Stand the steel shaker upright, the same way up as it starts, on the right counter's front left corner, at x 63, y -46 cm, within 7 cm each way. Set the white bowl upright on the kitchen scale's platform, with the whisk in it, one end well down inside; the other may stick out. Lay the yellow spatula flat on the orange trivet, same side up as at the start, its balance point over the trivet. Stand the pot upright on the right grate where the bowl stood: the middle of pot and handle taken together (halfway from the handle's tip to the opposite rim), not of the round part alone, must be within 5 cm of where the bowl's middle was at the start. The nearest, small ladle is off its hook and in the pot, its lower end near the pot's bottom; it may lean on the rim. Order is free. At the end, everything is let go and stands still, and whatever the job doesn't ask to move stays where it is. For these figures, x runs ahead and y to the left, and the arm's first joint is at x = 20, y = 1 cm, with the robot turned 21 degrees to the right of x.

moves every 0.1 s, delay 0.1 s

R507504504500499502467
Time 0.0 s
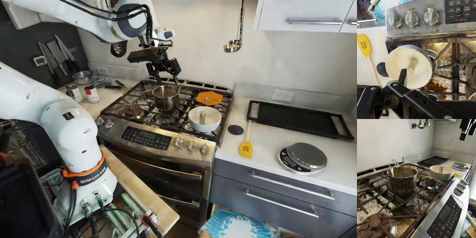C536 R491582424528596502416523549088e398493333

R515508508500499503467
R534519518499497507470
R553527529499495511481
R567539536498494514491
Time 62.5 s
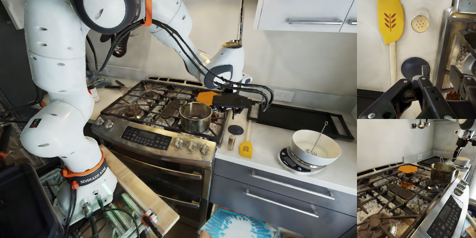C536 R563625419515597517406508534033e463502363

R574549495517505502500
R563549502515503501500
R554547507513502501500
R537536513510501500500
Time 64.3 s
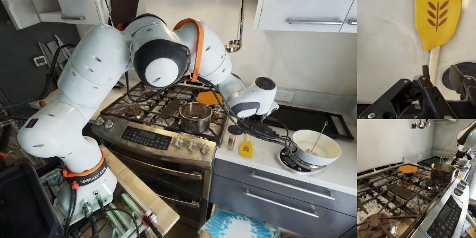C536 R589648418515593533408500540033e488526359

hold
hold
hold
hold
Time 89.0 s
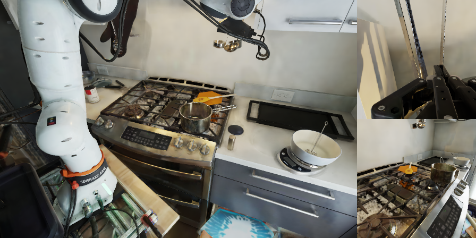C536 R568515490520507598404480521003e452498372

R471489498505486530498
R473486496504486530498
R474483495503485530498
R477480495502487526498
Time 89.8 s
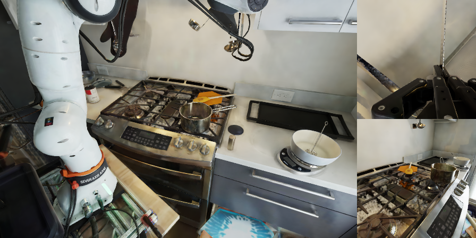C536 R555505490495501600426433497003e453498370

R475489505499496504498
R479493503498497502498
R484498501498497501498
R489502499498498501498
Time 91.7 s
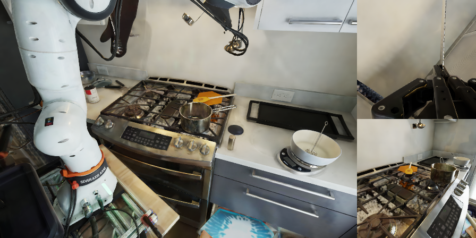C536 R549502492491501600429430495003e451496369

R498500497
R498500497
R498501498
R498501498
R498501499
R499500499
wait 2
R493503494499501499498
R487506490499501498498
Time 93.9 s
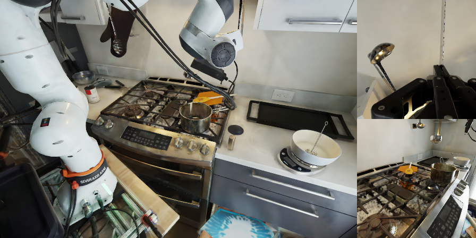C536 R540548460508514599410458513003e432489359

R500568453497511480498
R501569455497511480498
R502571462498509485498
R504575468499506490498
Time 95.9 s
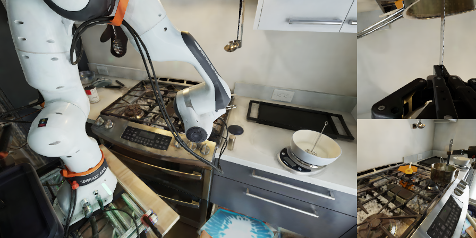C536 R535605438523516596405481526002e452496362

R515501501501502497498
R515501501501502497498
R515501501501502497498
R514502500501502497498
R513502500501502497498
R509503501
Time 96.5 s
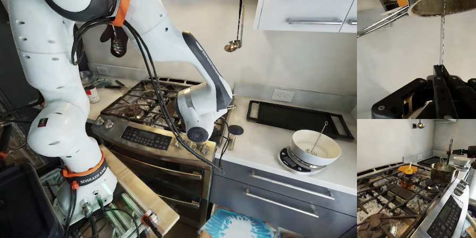C536 R537604438524515596405481526002e453496362

R506502501
R504501501
R504500501
R504500501
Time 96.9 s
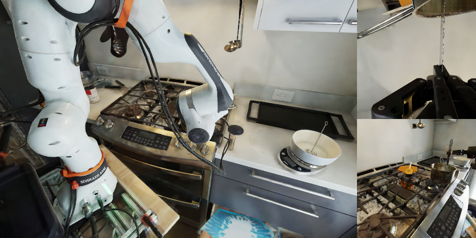C536 R538605438524515596405482527002e454497362

R504500501
R503500501500501499540
R503500501500501499540
R503501501500501499538
R502501501500500499528
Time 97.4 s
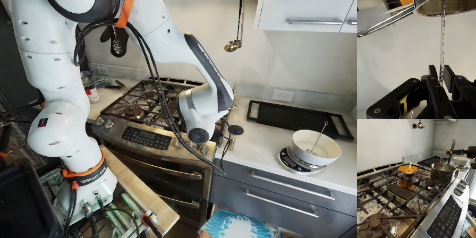C536 R538605438525514596405482527020e454497362

R501502501500500499519
R501502501500500499509
R501503501
R501503501
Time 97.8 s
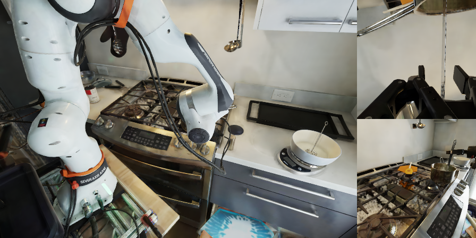C536 R538604438525514596405482527044e454497362

R501503500
R502503500
R502502500
R502502501
R501502501
R499502495
R497501488
R493494473
R487488459
R482481454
R479474454
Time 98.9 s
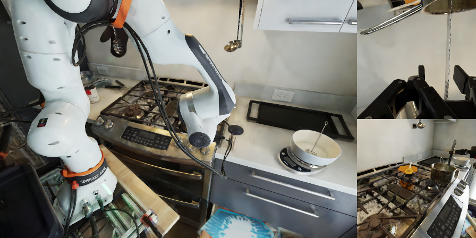C536 R539604431526513596405483528044e453496360

R479474465
R480478476
R482485488
R484492495
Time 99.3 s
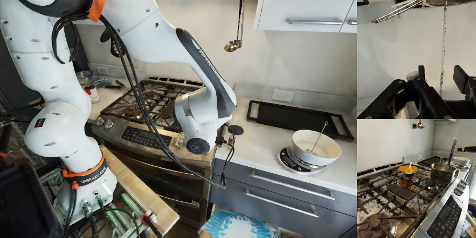C536 R538598421527512596405484528044e448493356

R486496497
R487498497
R488498497
R489498498
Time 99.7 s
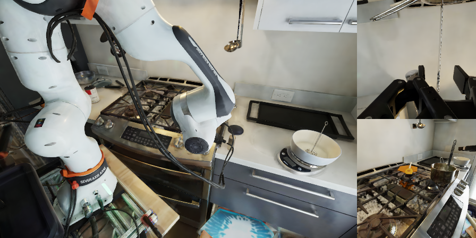C536 R537597420527512596405484528044e446493356

R489498498
R489498498
R489498498
R489498498
R491497497
R494497497
R497498497
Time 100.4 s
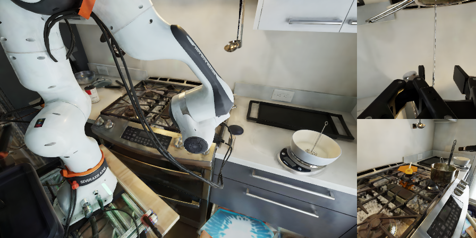C536 R534597421525513596405483527044e445492356

R499499498
R500500498
R500501498
R500501498
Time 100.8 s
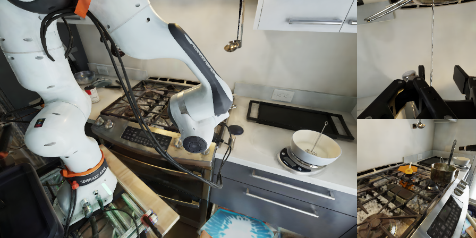C536 R534596420525513596405483527044e444492355

R501501498
hold
hold
hold
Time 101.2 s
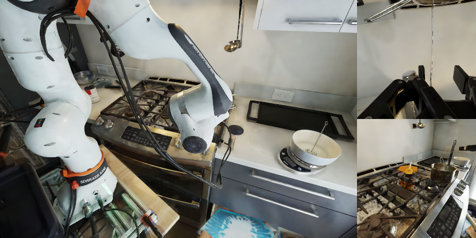C536 R534596420525513596405483527044e444492355

hold
hold
hold
hold
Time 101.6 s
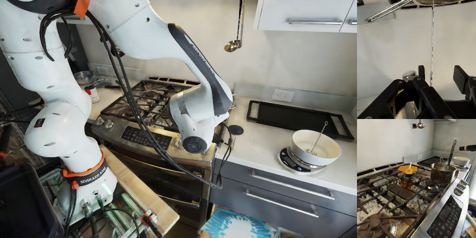C536 R534596420525513596405483527044e444492355

hold
hold
hold
hold
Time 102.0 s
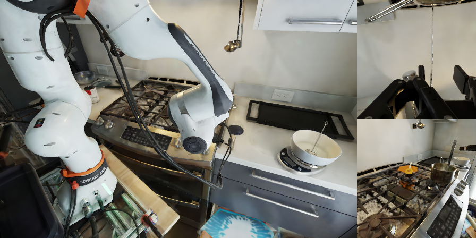C536 R534596420525513596405483527044e444492355

done
